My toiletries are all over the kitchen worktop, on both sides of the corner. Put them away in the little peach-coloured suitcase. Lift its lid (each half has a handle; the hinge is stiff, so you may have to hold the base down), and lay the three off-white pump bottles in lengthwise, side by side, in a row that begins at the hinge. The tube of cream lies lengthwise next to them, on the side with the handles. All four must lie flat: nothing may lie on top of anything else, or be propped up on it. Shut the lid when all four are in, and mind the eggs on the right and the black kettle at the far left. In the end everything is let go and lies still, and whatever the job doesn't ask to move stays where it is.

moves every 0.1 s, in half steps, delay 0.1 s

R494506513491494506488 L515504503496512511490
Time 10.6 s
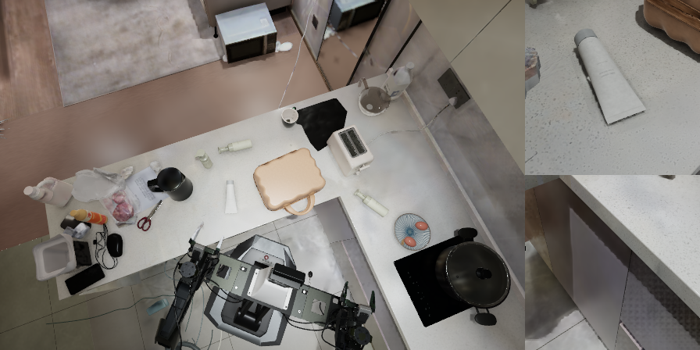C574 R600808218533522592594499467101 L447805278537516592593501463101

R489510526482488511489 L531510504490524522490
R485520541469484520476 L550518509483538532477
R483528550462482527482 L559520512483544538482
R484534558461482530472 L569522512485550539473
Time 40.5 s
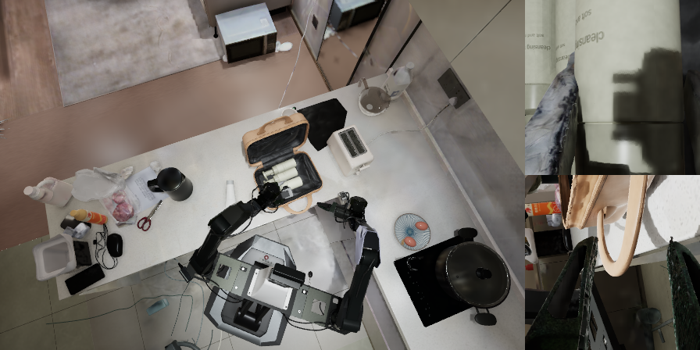C574 R570842310413530540527595487032 L531832331560562551531541414048

L503498506
L503484508
L504482509
L504482509
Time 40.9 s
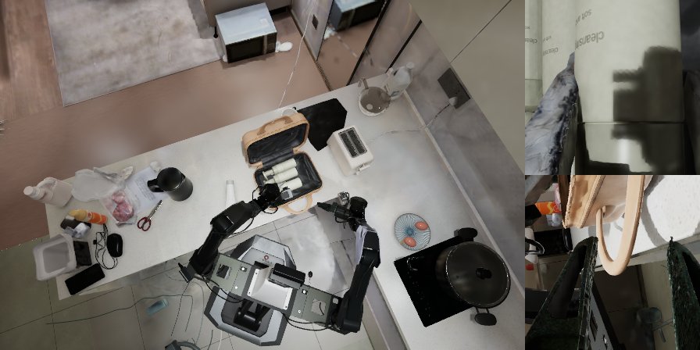C574 R570843310413530540527595487032 L530835331559562551531541414048

L503484508
L503488506
L500494502
hold
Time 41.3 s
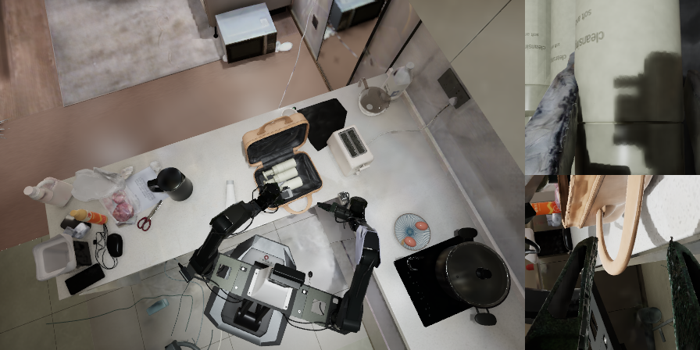C574 R570843310413530540527595487032 L531833332560561552532541415048

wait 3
L508520511
L516540519
L519558527
L519566525499498504490
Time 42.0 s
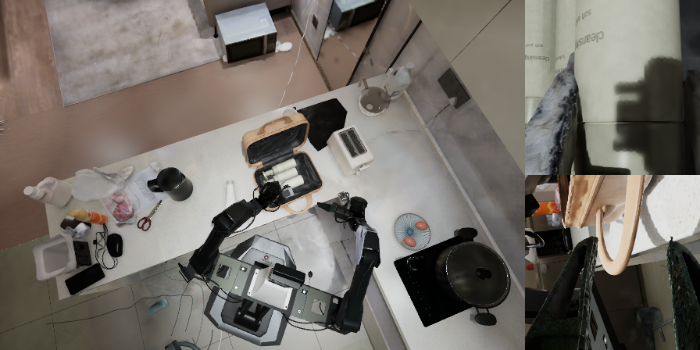C574 R570843310413530540527595487032 L533836335561559553533541415048

L516556519
L515538516
L510524512
L506520511
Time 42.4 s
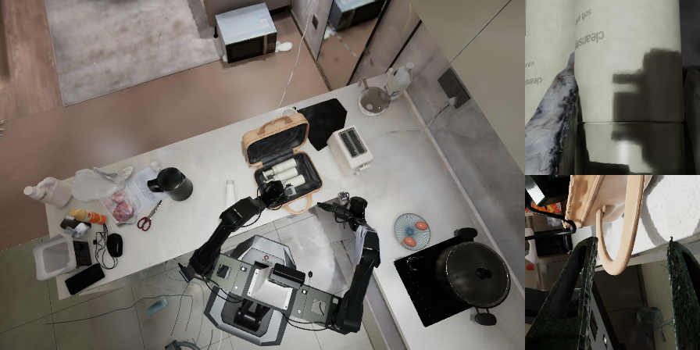C574 R570843310413530540527595487032 L536845338560560553533541415048

L503514506500500502514
L500508502500500502508
L500504500500500502506
L497510496
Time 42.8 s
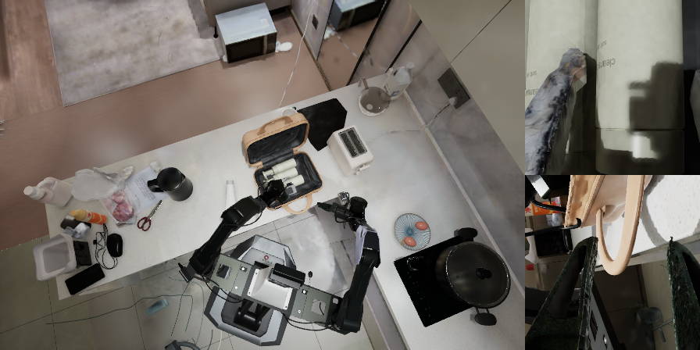C574 R570843310413530540527595487032 L537845340560559554534542416055

L495516495
L495518493
L497514494
L497510496
L485492486
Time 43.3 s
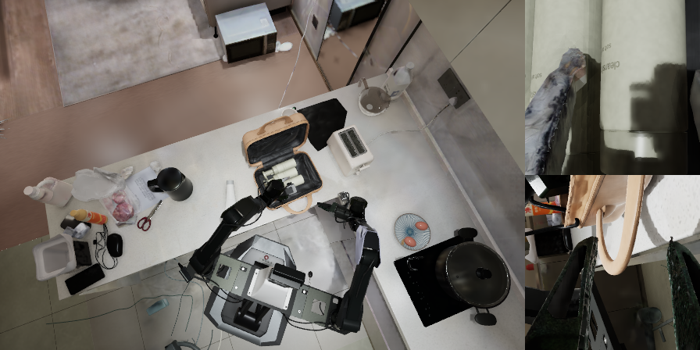C574 R570843310413530540527595487032 L537845340560559554534542416055

L473476476
L458446471494498499500
L450422473491494498500
L428434483475482496500
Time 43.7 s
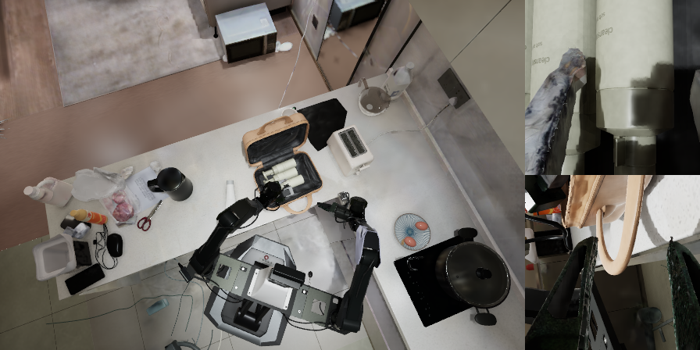C574 R570843310413530540527595487032 L532840335559562552534540415055

L407460493461472497500
L397484505455466500500
L398492507455464500500
L402494510457460500514
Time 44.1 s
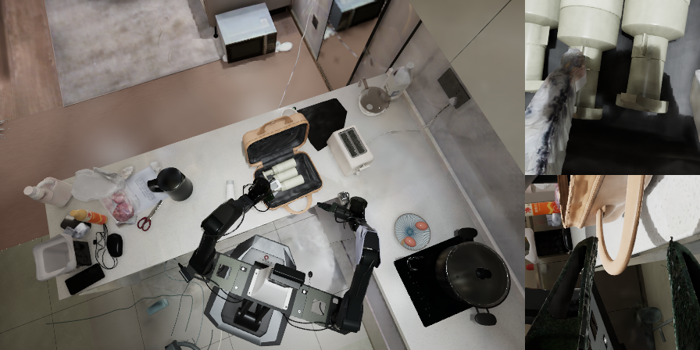C574 R570843310413530540527595487032 L514834333550574544550516415055

L403494512459458499514
L405494513459458499521
L405498513460456501514
L405500515460454503517
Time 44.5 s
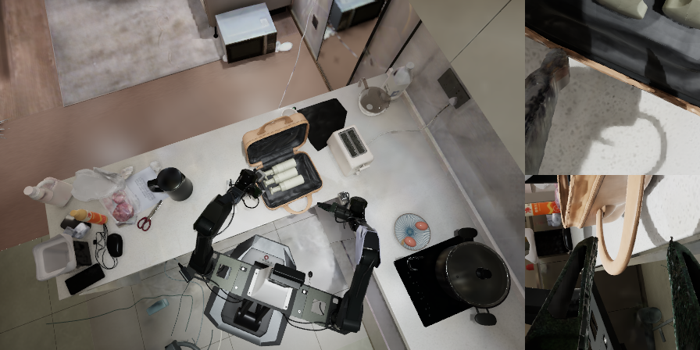C574 R570843310413530540527595487032 L495835334539587532573492432075

L407502515460454503511
L408506517460454505507
L408514517457454508500
L412518518457456508500
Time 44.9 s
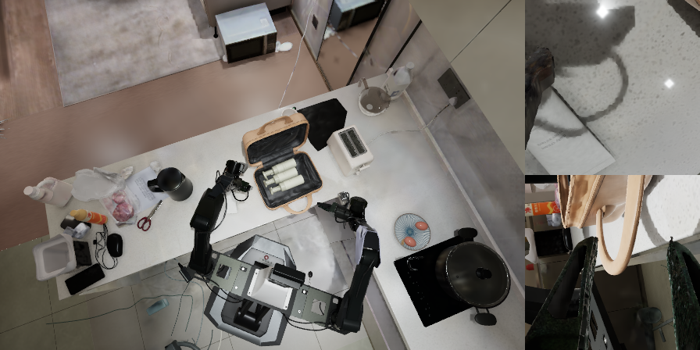C574 R570843310413530540527595487032 L477835336528595516590480462087

L414522520459458510500
L430522519465466507500
L446518516472472505500
L462514513480480504500
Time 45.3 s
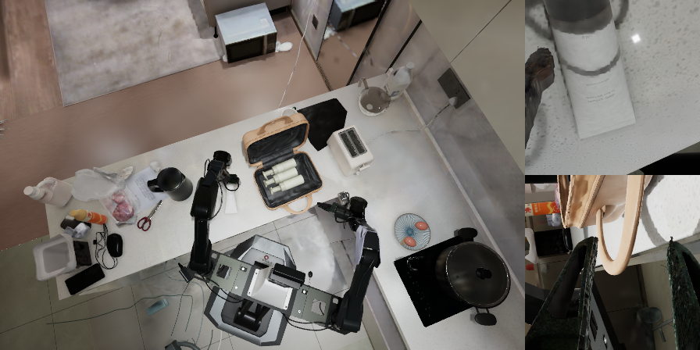C574 R570843310413530540527595487032 L462838339521598496597479491087

L471510509486486503500
L485506507494492499500
L494504503
hold
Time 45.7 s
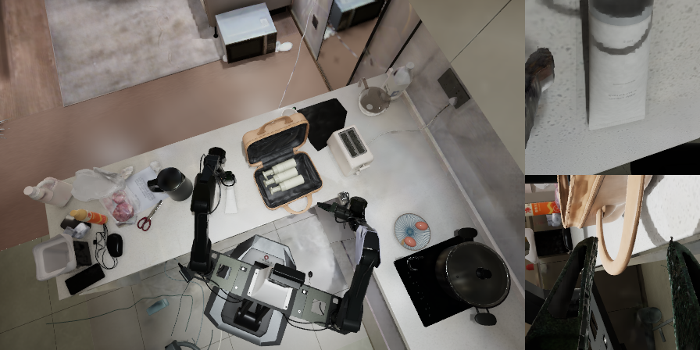C574 R570843310413530540527595487032 L458840340520598490598480500087

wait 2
L506530499
L511560496
L514572489496498501480
L514570487494500501480
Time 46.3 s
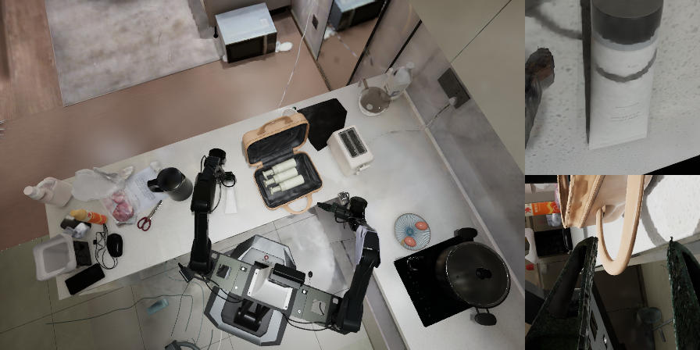C574 R570843310413530540527595487032 L458846341520598492598480502084

L511552492496502501476
L509538492496500501486
L505520495498500500460
L504508497500500500460
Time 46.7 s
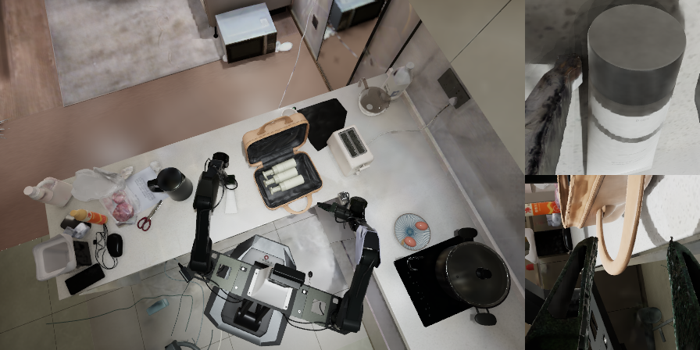C574 R570843310413530540527595487032 L460855339520597489598480502053

L502502498500500500460
L502502498500500500461
L502502498498500500461
L502502498498500500461
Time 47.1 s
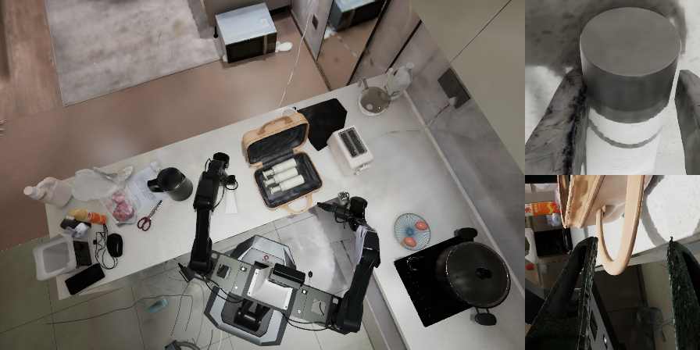C574 R570843310413530540527595487032 L460856339520597489598480502040

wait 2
L502480498
L502456500
L514434497502488500490
L524418500504478499490
L545420488499464496490
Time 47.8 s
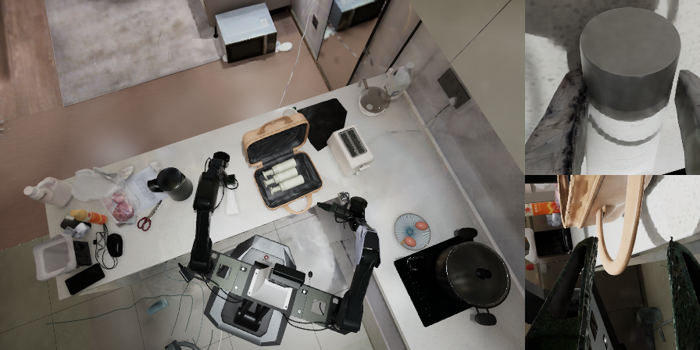C574 R570843310413530540527595487032 L461849338520597488598481509040

L560432481497452494490
L568442473495450497490
L570448471493448497490
L572456472491448498490
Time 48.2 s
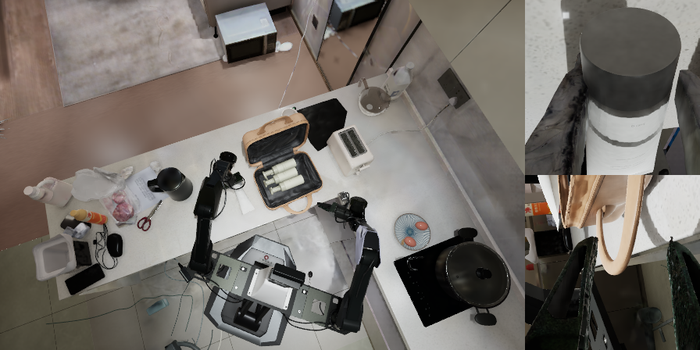C574 R570843310413530540527595487032 L472838334525597492588481544040

L573460474489450498490
L573466476488450500490
L573468478486448503490
L576472482487448505490
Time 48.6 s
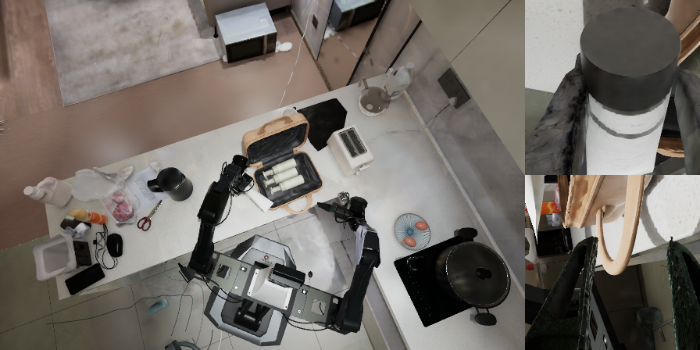C574 R570843310413530540527595487032 L486832329526596492562489577040

L576476484485448505490
L578480484484448503490
L577484486484448503490
L577486486486448503490
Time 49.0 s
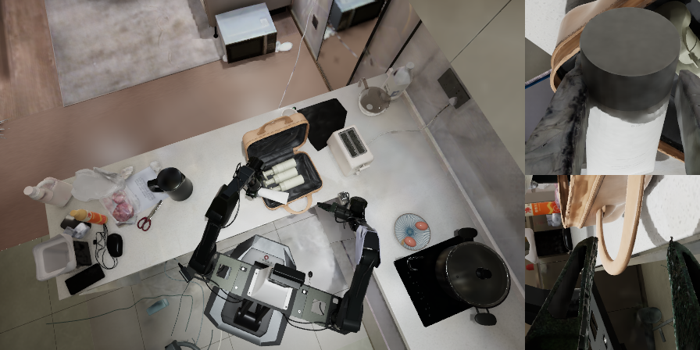C574 R570843310413530540527595487032 L500828325525596491526502597040

L577488486486446503490
L577492486488446502490
L577498488490446502490
L557516491494462499490
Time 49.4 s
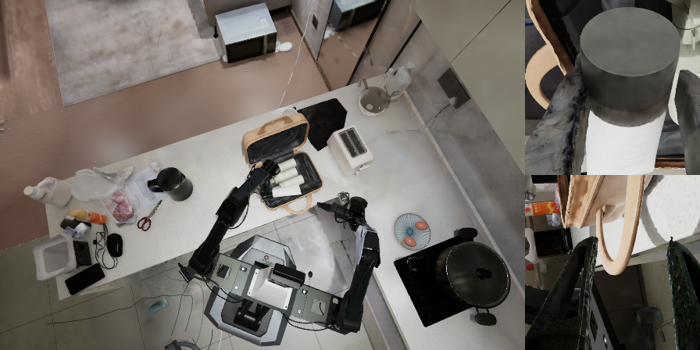C574 R570843310413530540527595487032 L514828322525596491483514598040

L542528494495476497490
L518534497498488498490
L506536499
L500520500
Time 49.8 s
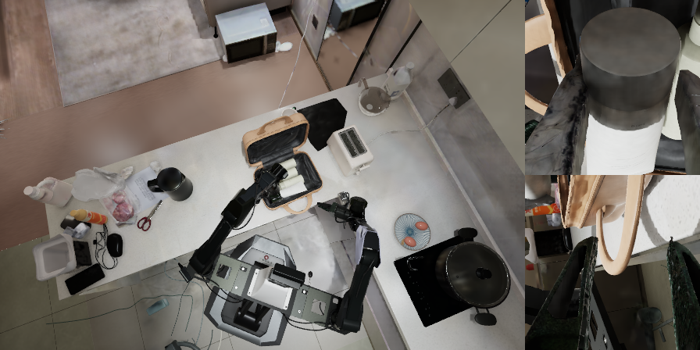C574 R570843310413530540527595487032 L521834320527596491469517593040

hold
L501492504
L501490504
L501490506
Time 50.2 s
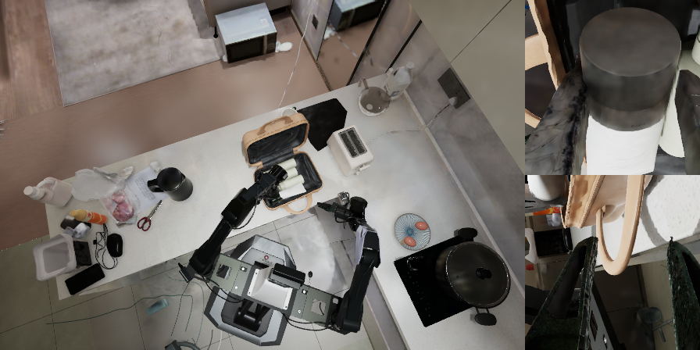C574 R570843310413530540527595487032 L521836320526596491468518593040

L501492504
hold
hold
hold
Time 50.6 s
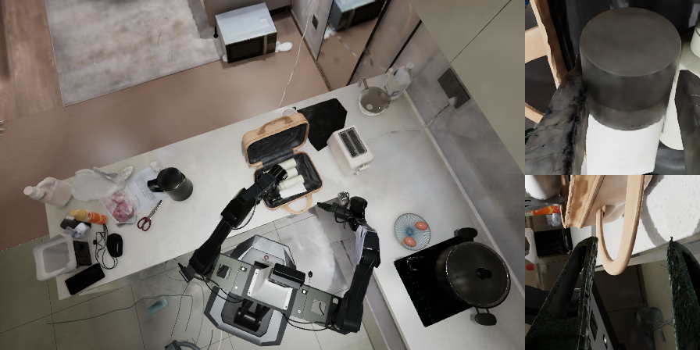C574 R570843310413530540527595487032 L521835320527596492469517593040

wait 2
L502524502500500502490
L504548501499500504490
L504564499498500509490
L502570500496500509490
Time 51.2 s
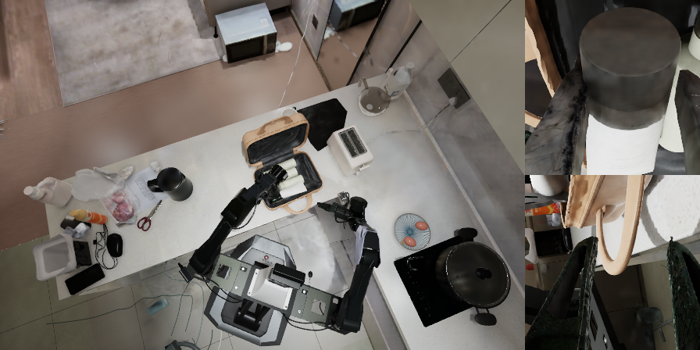C574 R570843310413530540527595487032 L522839321527596493468516594040

L504558497497502507490
L502546498499502506490
L502528498
L502524498
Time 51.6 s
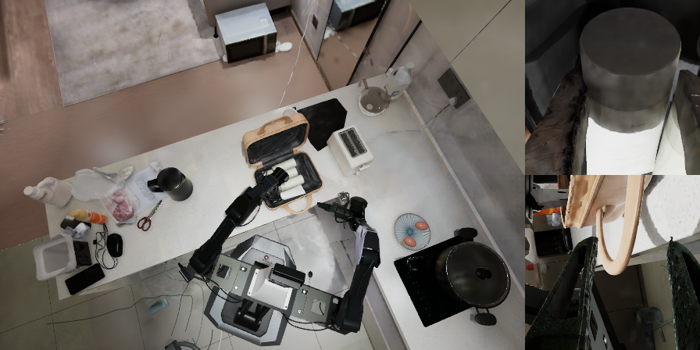C574 R570843310413530540527595487032 L522849321523597491468516593040

L502514498498500502514
L500510498498500502507
L500506498498500502505
L500504498
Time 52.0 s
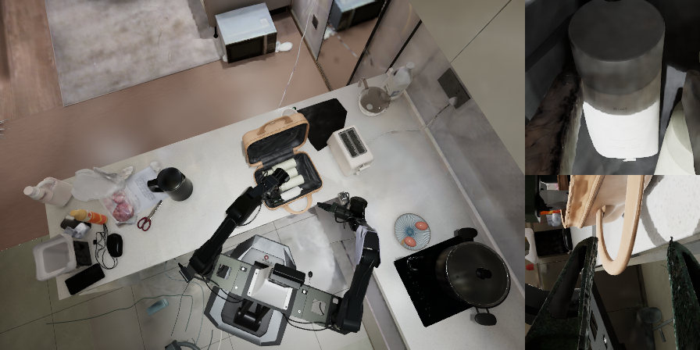C574 R570843310413530540527595487032 L522851321523597491468516593047

L500504498
L497506496
L497506496
L498504498
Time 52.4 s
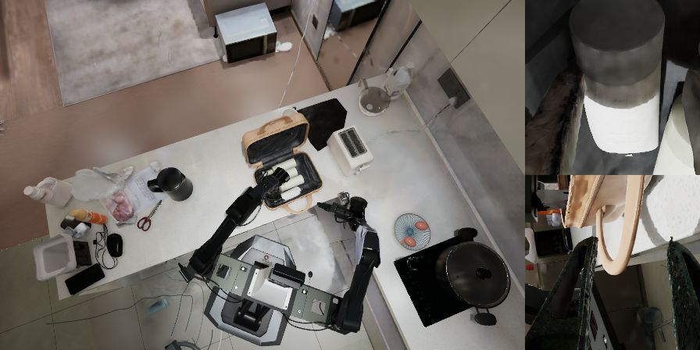C574 R570843310413530540527595487032 L523851321523597491468516594047

L494482501
L491458504
L490428510504504497500
L491406516507508495500
L489400528520528488500
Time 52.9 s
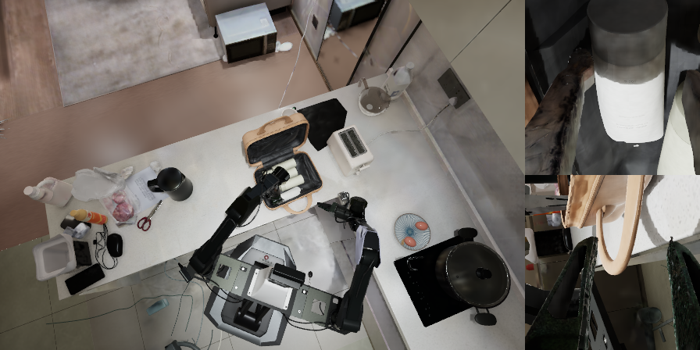C574 R570843310413530540527595487032 L521843320521597489471517594047

L487408539529546482500
L483416542533550482500
L484422544535548481500
L483424542537548481500
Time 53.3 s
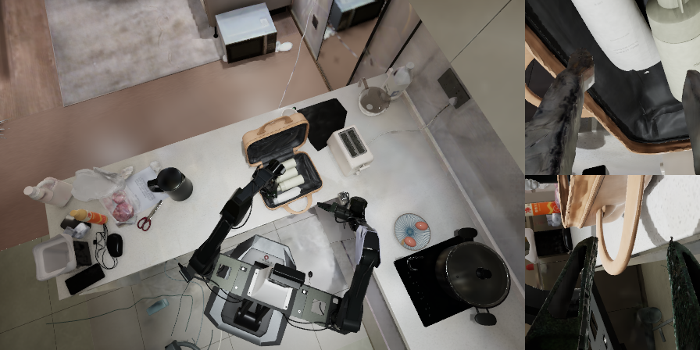C574 R570843310413530540527595487032 L519827327529596499505499600047

L481426542538550483500
L481430542540548486500
L482432544544546486500
L483430542546546485500
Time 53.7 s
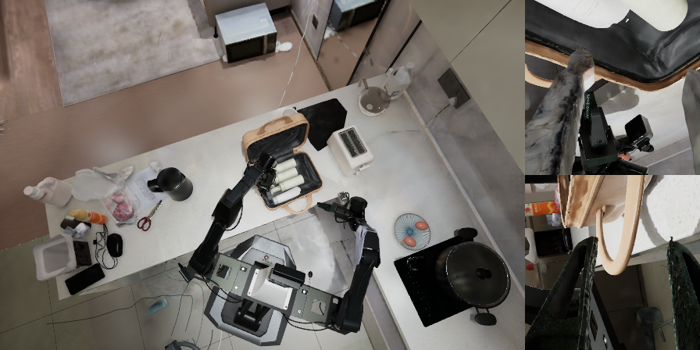C574 R570843310413530540527595487032 L516813335542590512539471587047

L479428540546544485500
L479430542548542487500
L477434543549540489500
L479436542551538489500
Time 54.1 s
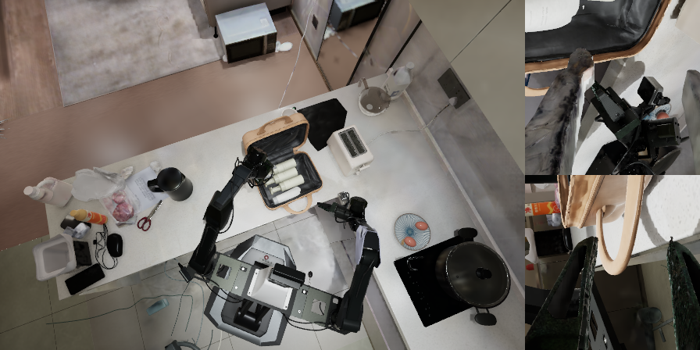C574 R570843310413530540527595487032 L514800343556579524560441554047

L477436543555536488500
L475438541557536490500
L473440542557534491500
L473444544560530493500
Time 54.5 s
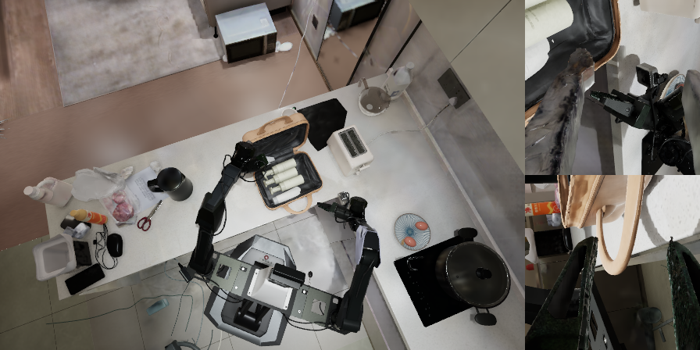C574 R570843310413530540527595487032 L511787350571563533564423509047

L472448546562528495500
L470454546562526497500
L466458549565524498500
L465470551564518503500
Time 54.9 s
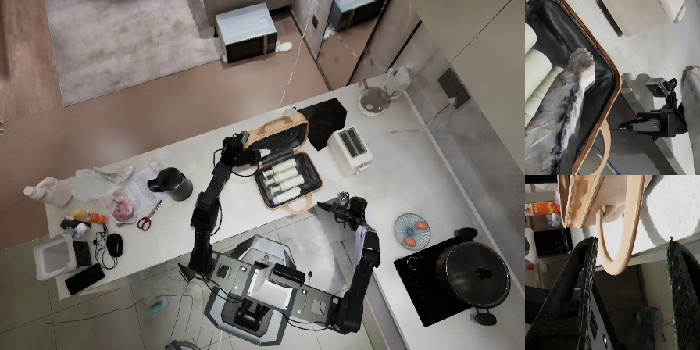C574 R570843310413530540527595487032 L507777359581543540558428460047

L463478554560514503500
L464488557560512505500
L459498564560510507500
L463512556548506505500
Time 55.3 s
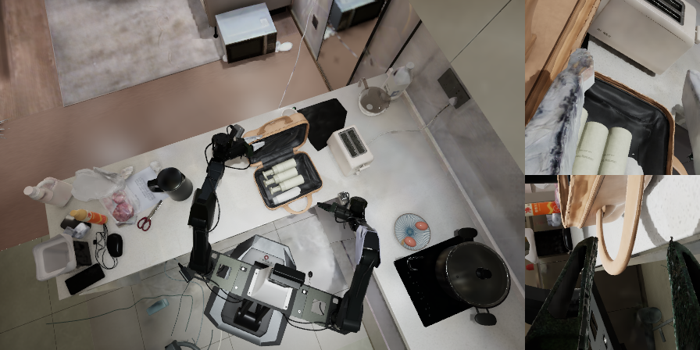C574 R570843310413530540527595487032 L501770369585524546552457426047

L468512549538502505500
L478508533527502505500
L482506524521502502500
L488502514510500500500
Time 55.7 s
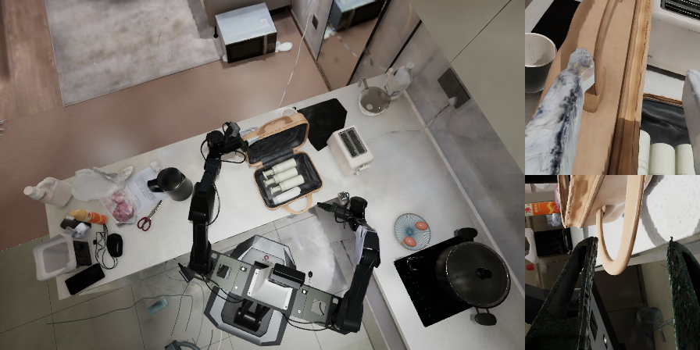C574 R570843310413530540527595487032 L496772377586515548551478417047

L493502505
L496502503
L496500501
L496500501
L496500501
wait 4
R476508511 L523504514
R453516521 L545508526
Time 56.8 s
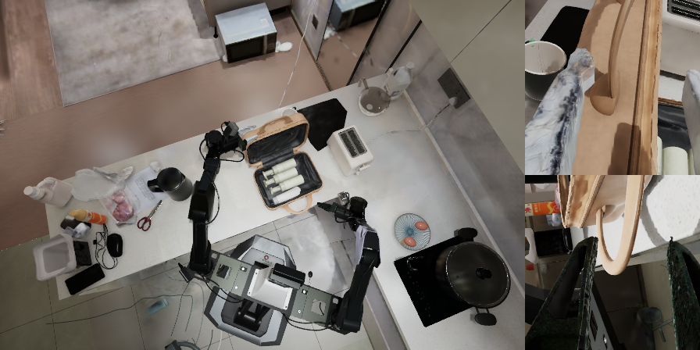C574 R570843310413530540527595486032 L495772379586514550551480416047

R443520521 L556512530
R440522515498494500500 L555512524
R455518512498496500492 L540506519
R467514510500498500492 L531502513
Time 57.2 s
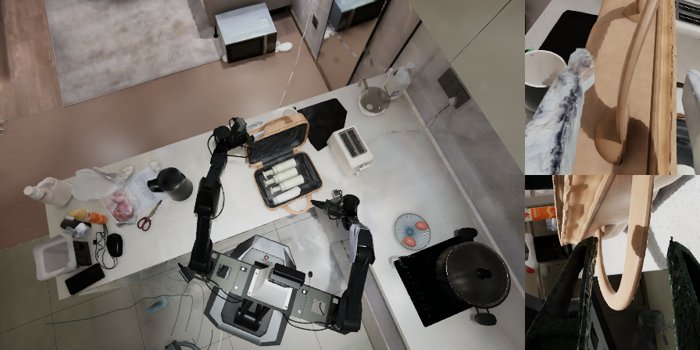C574 R562845314413530539527595486031 L504774384586514550552480417047

R481510506500498500471 L518498507502502500460
R490504502500498500475 L509498502500502500460
R496502501500500500488 L504498499500500500467
R496500501502500500492 L504498499502500500486
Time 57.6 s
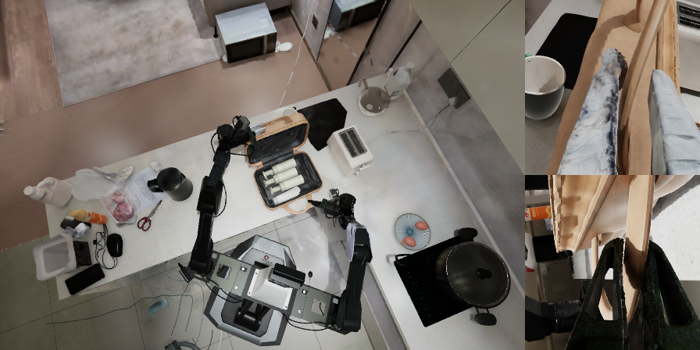C574 R560847315413530539527595486008 L506774386586514549551481416013

R496500501502500500492 L504498499500500500491
R496500501500500500492 L504498499500500500492
R496500501 L502498500500500500492
R496500501 L508494486506502501492
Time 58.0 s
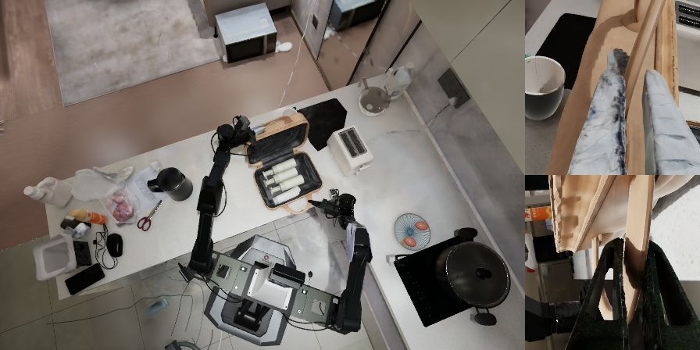C574 R560847315413530539526595486008 L506774386586514549551481416010

R496500499 L514490475511504504492
L524490451516508509492
L532484431520510511492
L540486409525514514492
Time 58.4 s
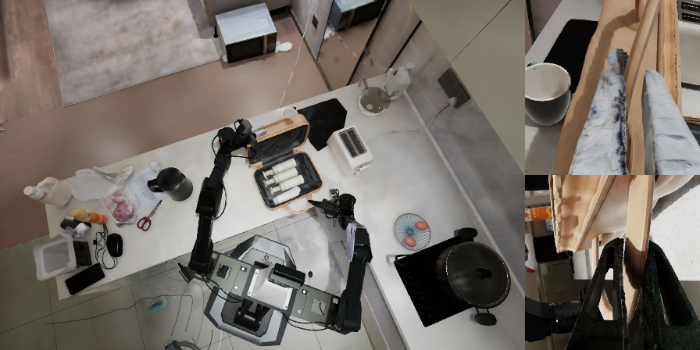C574 R560847315413530539526595486008 L508773381586513550551492414009

L546488396529518515492
L549496389530520517493
R498502500 L549502389530518519493
R498502498 L549510389528518519493
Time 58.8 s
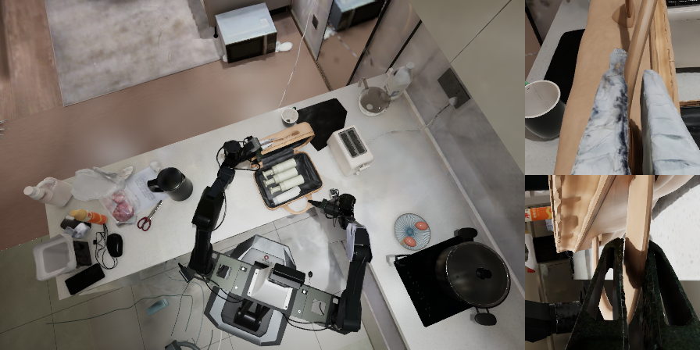C574 R560847315413530539526595485008 L515772364588513546543518412008

L549516389528518519494
R498502498 L549526389528518519494
R498504500 L549532389528518521494
R498504500 L547542392527518524494
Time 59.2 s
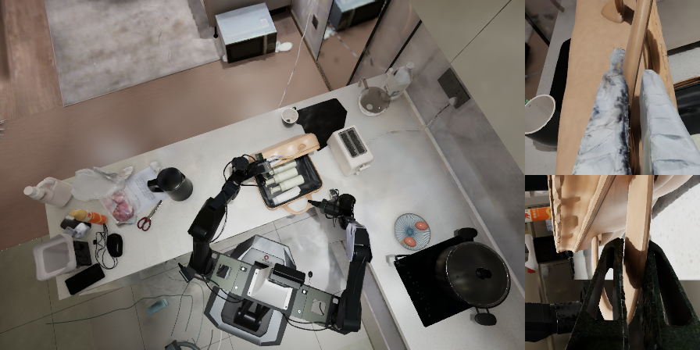C574 R560847315413530539526595485008 L522775347589517543532544416008

R500504498 L545548392525518524494
R500504498 L544556396525516524494
R500504498 L542564399525516524494
L541574401523518524494
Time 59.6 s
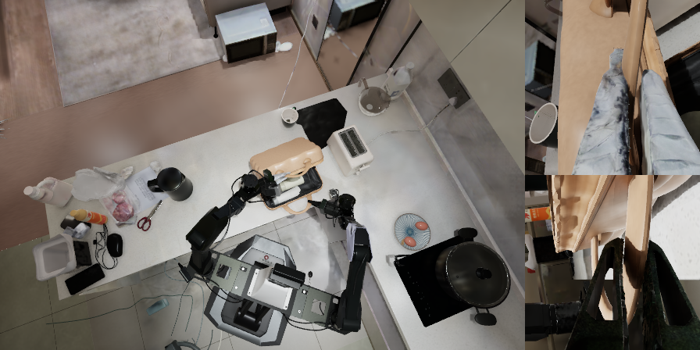C574 R559847315413530539526595485008 L529784331587523544519567428008

L540584405521518527494
L538590410522516529494
L537596412522514529494
L534606419520514529493
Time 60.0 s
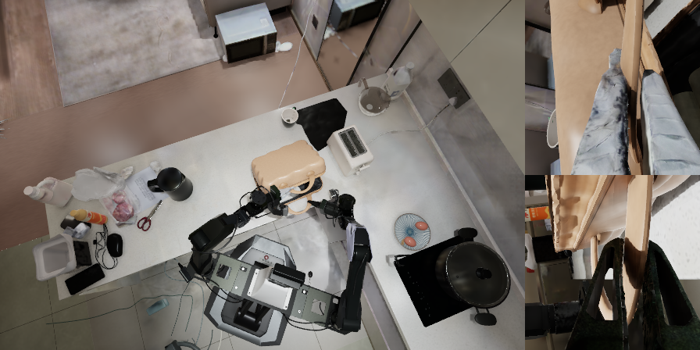C574 R559848314413530539527595485008 L534796318584528547503583444008

L533614425520514531493
L528620434520512533493
L524622441520510533492
L520618452520508531492
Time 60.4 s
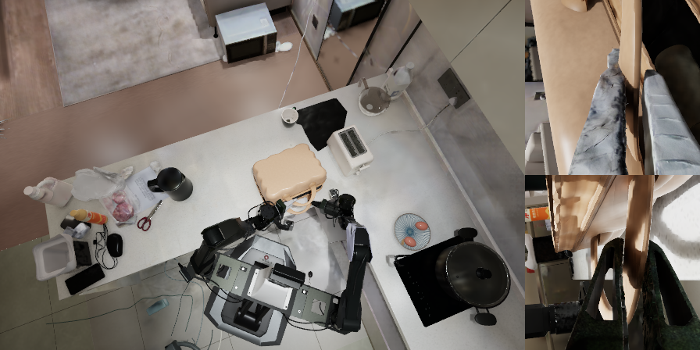C574 R560847315413530539526595486008 L538814308578535551486591460010

L515612461518506529491
L509592470514504522491
L506574477509504517490
L505554483506506513490
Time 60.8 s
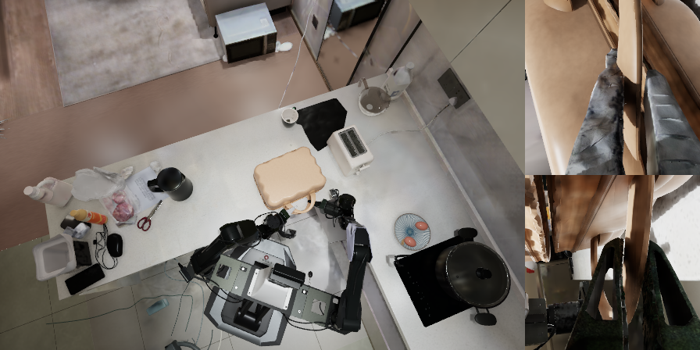C574 R560847315413530539527595486008 L540830304573538557472592473011

L505544485504506511490
L504530487501504508490
L502522487499504506490
L502514489497506505490
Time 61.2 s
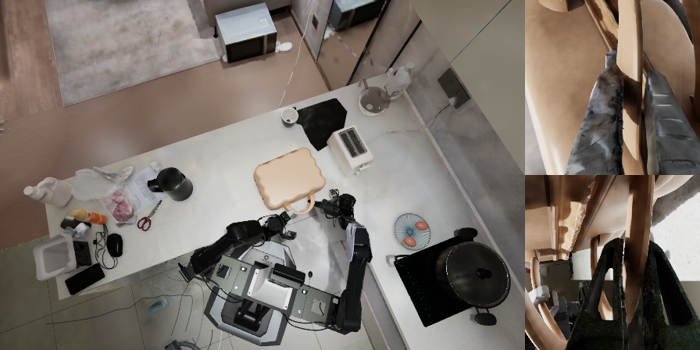C574 R560847315413530539527595486008 L540835303571539559469592477012

L504514489496506503490
L504514489496506503490
L502514489497506505490
L504512489496506503490
L502512489496504503490
L502512489496504503490
L502512489496504503490
L502512491
L502510491
L503508493
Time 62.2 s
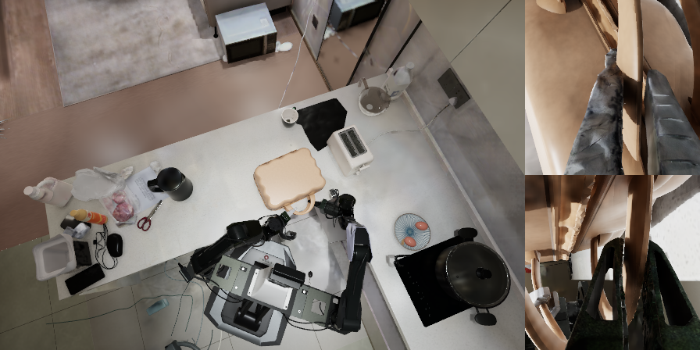C574 R560848315413530539527595486008 L540835303571540558468592476012

L503508493
L501508494
L501508492
L501508494
L501508494
L501508494
L501508494
L501508494
R498498500500500500520 L501508494498502502528
R498498500500500500520 L501508494498502502528
R500498500500500502515 L498502502502498502521
R515498503 L497486515504494497505
R517498503 L496484513503494495500
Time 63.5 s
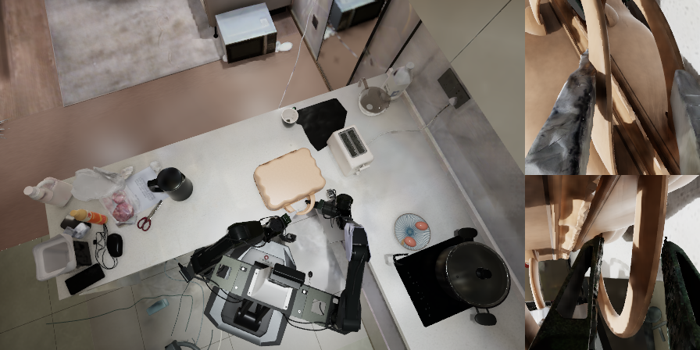C574 R557848314412530538527595487027 L541839300572543554465590475036

R513498502 L498488509
R506498501 L499492506
R523490492 L482488489
R542484484 L465478476
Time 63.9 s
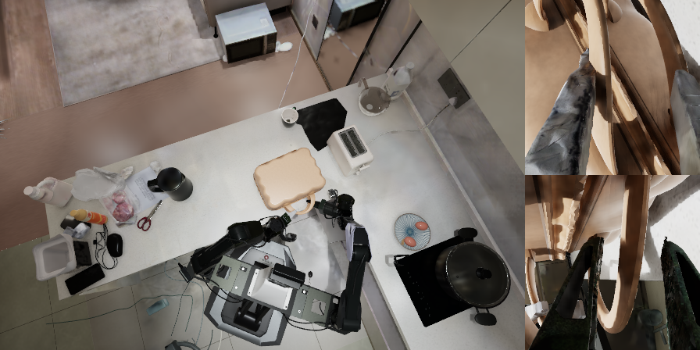C574 R559848314413530538527595486027 L540838301572542556466591476037

R571464475 L448458459
R586446470 L440440448
R583438475502504500529 L444434451502502498523
R570436481502504498529 L454438458502502498523
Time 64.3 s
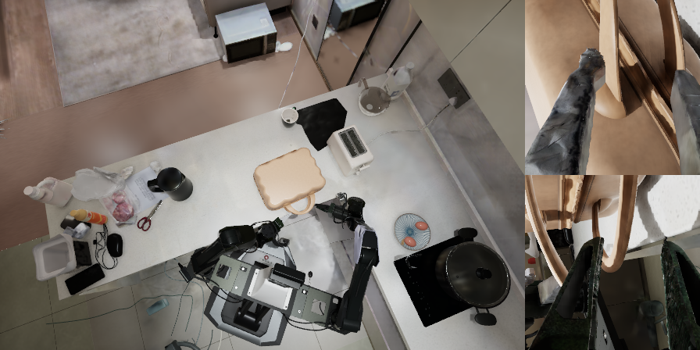C574 R570843308412530537526595485033 L530830294571542557466591476041

R548448487502502498531 L466454470500502500525
R533460492502500500517 L475466476500502500514
R518478497502500500508 L488480488500500498508
R508490501 L497494492
